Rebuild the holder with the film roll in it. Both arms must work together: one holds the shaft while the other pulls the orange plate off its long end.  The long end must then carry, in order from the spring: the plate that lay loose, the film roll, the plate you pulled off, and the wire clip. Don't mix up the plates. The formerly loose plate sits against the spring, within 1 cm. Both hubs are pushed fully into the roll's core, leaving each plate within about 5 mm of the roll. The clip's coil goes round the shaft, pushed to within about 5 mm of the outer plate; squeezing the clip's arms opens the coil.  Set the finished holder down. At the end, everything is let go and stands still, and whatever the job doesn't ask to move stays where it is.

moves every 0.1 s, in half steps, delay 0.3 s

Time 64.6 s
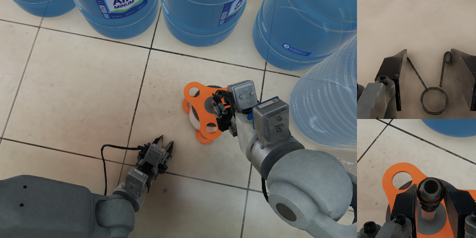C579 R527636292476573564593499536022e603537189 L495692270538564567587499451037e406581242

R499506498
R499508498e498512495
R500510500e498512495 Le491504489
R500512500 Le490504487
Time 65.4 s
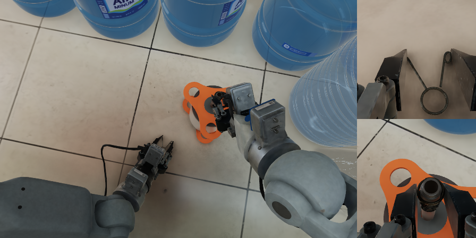C579 R527639292476573564593499536022e602539189 L495692270538564567587499451037e405581240

hold
hold
hold
hold
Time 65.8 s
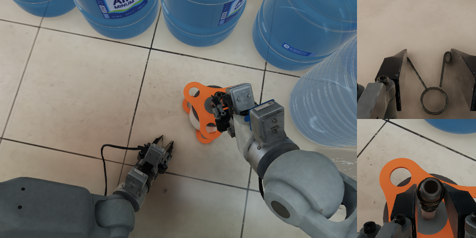C579 R527639292476573564593499536022e602539189 L495692270538564567587499451037e405581240

hold
R499520498 L500484500
R499536498 L500468500
R505532496501502502490 L509464500492498493490
R506518495502504504490 L517466499486496484490
R518502487507512510490 L516474502486496484490
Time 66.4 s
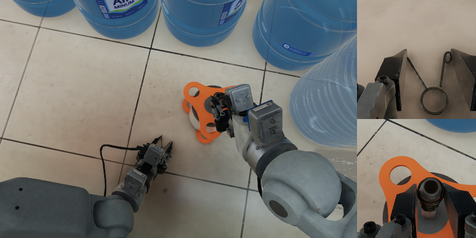C579 R527642292476573564593499536022e602540189 L495690270538564567587500451037e404580241

R530492480510518517490 L516480502486496484490
R540488471513522523490 L514484502484496485490
R543488469513524525490 L512486503485496487490
R545492469512526527490 L512486503487496486490e479494492
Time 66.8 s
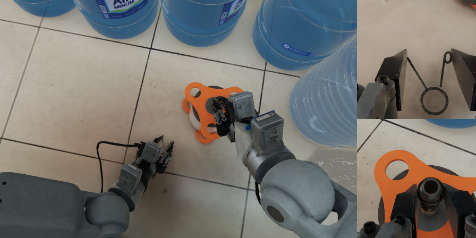C579 R528645291476570567595501533022e601543187 L496686269541566562588490453037e400578243

R545496469511526528490 L514488502487496486490e480496489
R545498469511524528490 L509492500485494487490
R545502469509524529490 L511492500485494487490
R545506469509524529490e496514443 L511490500485494487490
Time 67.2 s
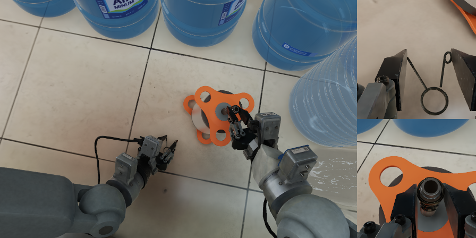C579 R538643284477558578597518515022e604544173 L499683269547568556587474457037e395575243

R545508469509522529490e495516445 L510492498485496487490
R545512469507522530490 L510492498487496486490
R545514469505522531490 L509492500487496486490
R543518469503520531490 L510492498485496487490
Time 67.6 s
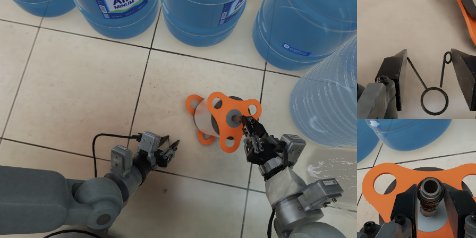C579 R547643278480548586592538501022e605546162 L501682269552569550585462464037e392574242

R543520469503520531490 L509490500485496487490
R542522472503518531490e482524455 L511490500485496487490
R542524472503518531490e480526456 L509492500485494487490
R542528472501518532490 L512492501487494486490
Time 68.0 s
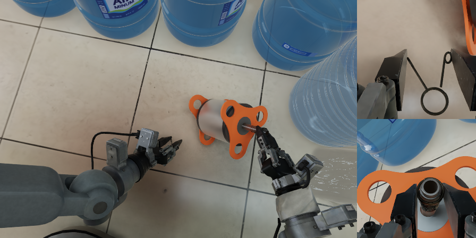C579 R555645273483541590582556490022e603548155 L502681269557569545582452470037e390573242

R540530473501516532490 L509494500487496486490
R539532476500514533490 L507496501485496487490
R538536476500514533490 L507496506486496489490
R536538477500514535490 L510494507486496489490
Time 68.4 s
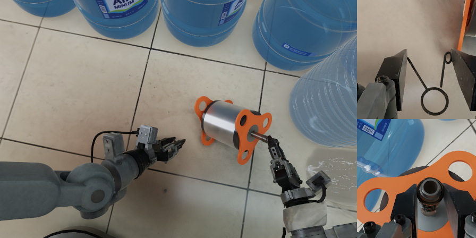C579 R562650267486536592564574481022e600553147 L505679269562567540578441478037e388572241

R534540478499512536490 L509496505485494487490
R535540480498510534490 L509496505485494487490
R533540481498510534490 L509498505485496487490
R531544482499508536490 L513496509487496486490
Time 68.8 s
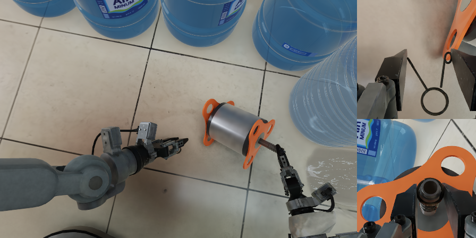C579 R570658261486532594538589475022e596558144 L507678269568565534571431488037e386571241

R529546482497508537490 L511498510485494487490
R528546485496506535490 L516500510483494486490
R527546486496504535490 L519498513482494484490
R526544488497504532490e460542523 L521502523482494484490
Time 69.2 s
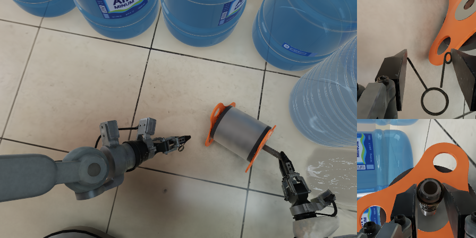C579 R574666258484530594515595472022e592563145 L509677270573561530565424497037e386571240

R523540492497504528490e460542527 L526504528482494484490
R520528495499504518490 L525506537484494485490e530522493
R517518499500502509490 L528508542487494486490e533522496
R512508503 L524512544488494488490
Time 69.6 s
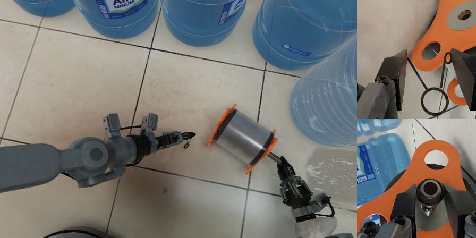C579 R577676254479527594486594469022e586571149 L514677271580556524555417512037e389574239

R507500506 L525514541489496490490
R494498511 L526510548490496492490
R486498517 L527512545490496492490
R479498521 L527512545489494490490
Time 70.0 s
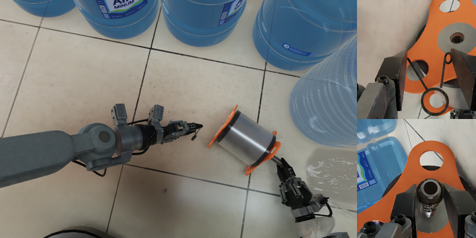C579 R579679254478526594479593469022e581575152 L520678277584550520545414522037e396578239

R477498521 L524512544489494490490
R477496521 L521512541490496492490
R480496520 L517510538492496493490
R483496516 L515508533493496494490
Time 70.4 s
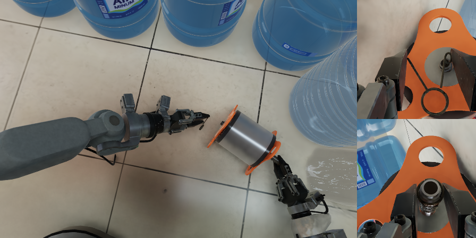C579 R576680256478527594479593469022e581575153 L525680284587545519539413530037e404580241

R492496510 L507506521
R495496509 L506504519498498496490
R495496509 L509502516498498495490
R493496510 L511504515497498497490
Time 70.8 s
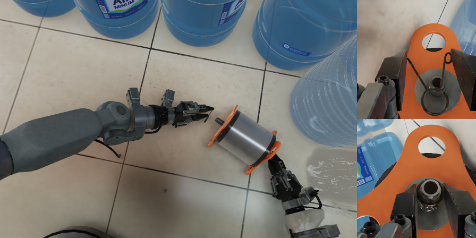C579 R572680259478527594479593469022e581575153 L529682290589541517533413537037e414583242

R493496510 L510502517497498497490
R493496510 L511500519497498497490
R493496510 L510502517497498497490
R497496508 L506500513
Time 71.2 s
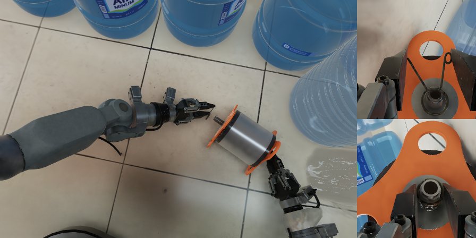C579 R571680259478527594479593469022e580575153 L531683292590539517530413539037e419583243

R499498507 L503500507
R499498507 L502498505
R499498507 L504496505
R500498504 L504496505
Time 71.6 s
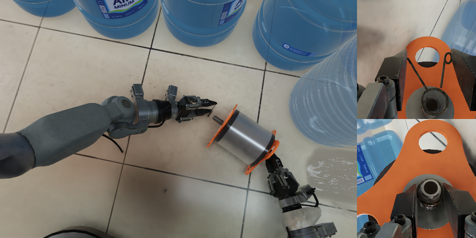C579 R570679260478527594479593469022e580576153 L532684294591538517529413541037e423583243

R500498504 L504496505
L503496503
hold
hold
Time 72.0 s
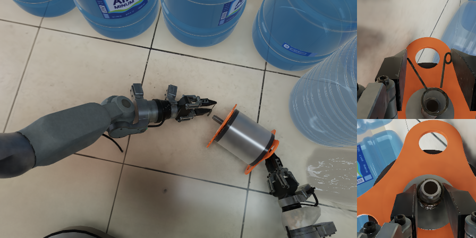C579 R570679260478527594479593469022e580576154 L532684294591538517529413541037e423583243

hold
hold
L502502495
L507504490
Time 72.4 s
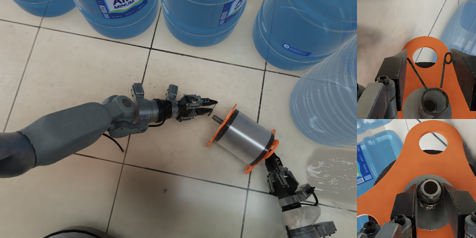C579 R570679261478527594479593469022e580576154 L532683295591538517528413541037e423583243

L509506487
L510506484
L509506485
L509504485
L509502485
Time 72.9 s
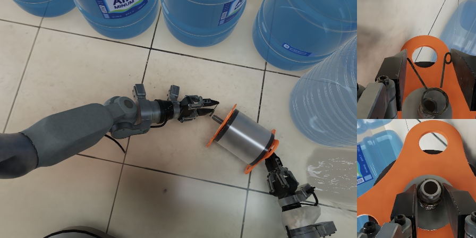C579 R570679261478527594479593469022e580576154 L534683294591538518528413541037e424584243

L506502489
L506502489
L506500489
L506500489
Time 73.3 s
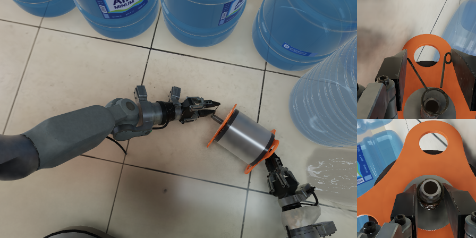C579 R570679261478527594479593469022e580576154 L534684293591538518528413541037e424584243

L506500489
L505500491
L505500491
L504500494
L502500495
hold
L493502508
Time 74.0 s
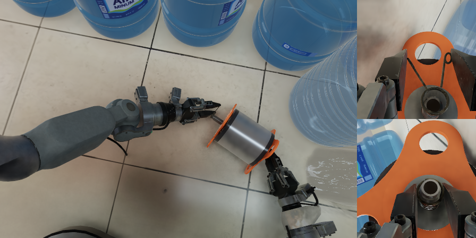C579 R570679261478527594479593469022e580576154 L535684292591538518528413541037e424584242

L493502508
L496502506
L497500503
hold
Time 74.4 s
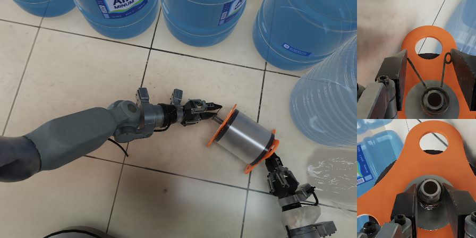C579 R570679261478526594479593469022e580576154 L536684291591538517528413541037e424584242

hold
hold
hold
L502500499
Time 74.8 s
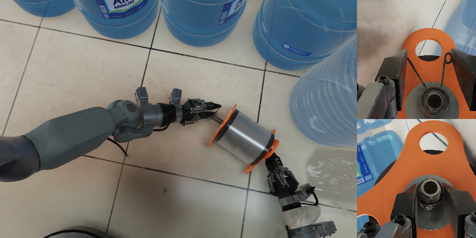C579 R570679261478526594479593469022e580576154 L535684292591538517528413541037e424584242

L504500498
L506500495
L508500494
L509500491
L513500490
L516500486
L519498483
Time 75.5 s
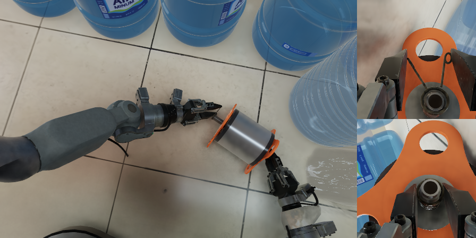C579 R570679261478526594479593469022e580576154 L536684292591538518528413541037e424584242

L520498480e507498506
L521498479e510498507
L514500487
L511500491
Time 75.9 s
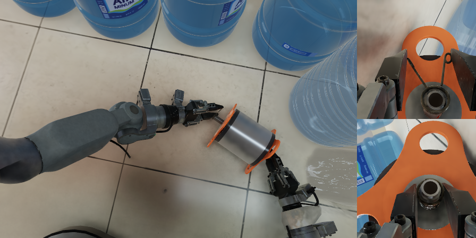C579 R571679261478527594479593469022e580576154 L537684291591538518528413541037e425584242

L514500487
L512500488
L509500491502492504490
L507500492506484508490
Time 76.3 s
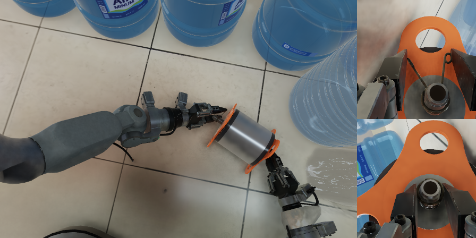C579 R570679261478526594479593469022e580576154 L540684289591538518528413541037e426584242

L509498487506482508490
L509498485506480508490
L505498487502488504490
L505498487
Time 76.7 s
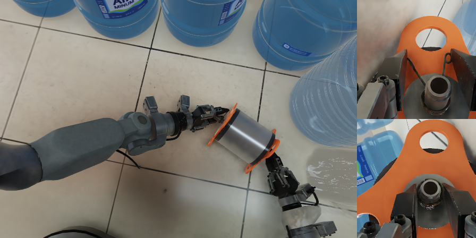C579 R570679261478526594479593469022e580576154 L541684289588540525529413540037e424585240

L503498492
L503500492
L503500492
L503500492
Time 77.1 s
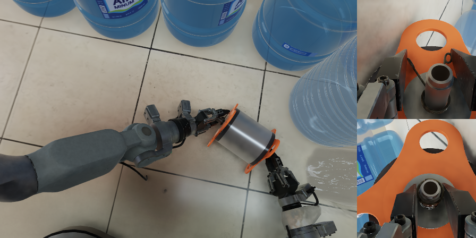C579 R570679261478526594479593469022e580576154 L542684288584543534528413541037e421586237

L503500492
L502500495
L502500495
L502500495
L502500495
L502500495
L503500497
L503500497
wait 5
L501500497500502500514
L501498497
L498500501501500502514
L496498502501500502505
L496498502500500500515
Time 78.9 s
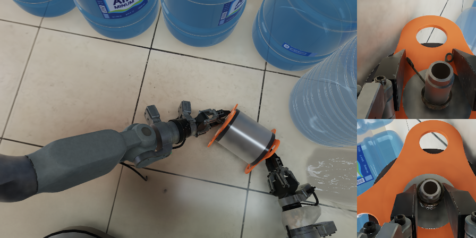C579 R570679261478526594479593469022e580576154 L542684287584543533528413541040e421586237

L496498502502500499513
R503500497 L486498508502498499510
R506500495 L473498512
R508500494 L463496519
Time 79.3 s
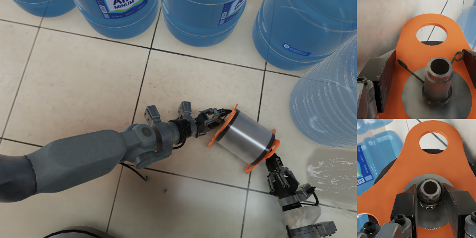C579 R570679261478526594479593469022e580576154 L542683286584543532528413541060e420586237

R512500492 L456492529
R514500492 L446484531
R512500492 L441476529
R513500494 L438472528
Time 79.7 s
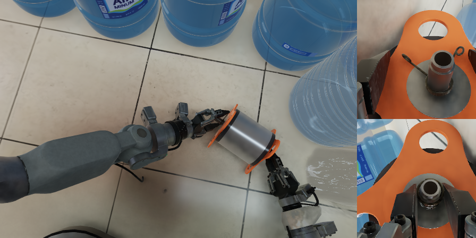C579 R570679260478526594479593469022e580576154 L539683285585542531528413541066e416586237

R513500494 L441470525
R511500495500500500505 L462480522
R511500495 L481492522
R512500497 L492496521
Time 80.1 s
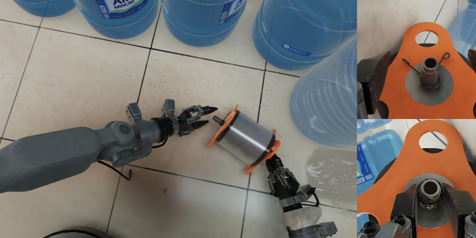C579 R571679260477526594479593469022e580576154 L529679287585543531528413541066e407583238

R510500498 L489498525
R508500499 L488498523
R508500499499502498514 L487500525
R504500500500502500512 L491500519
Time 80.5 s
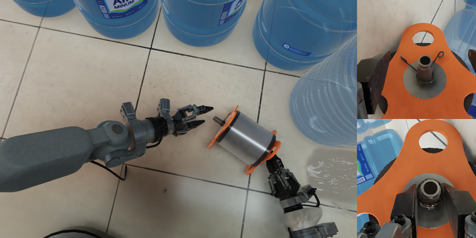C579 R571679260477526594478593469022e580576154 L527677286585542531528413541066e403582238

R500500500500500500509 L493500514
R493502499 L497498508
R496502500 L498498505
R496502500
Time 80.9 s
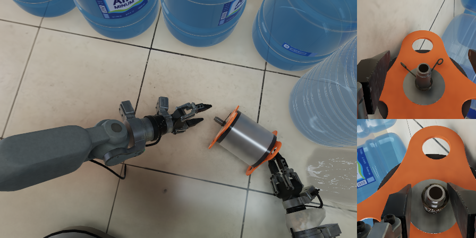C579 R573679259478526594479593469032e581575153 L526677288584543532528413541066e403581238

hold
R501494482500500500510
R507488466500500500510
R511486457500500500507
R506488464
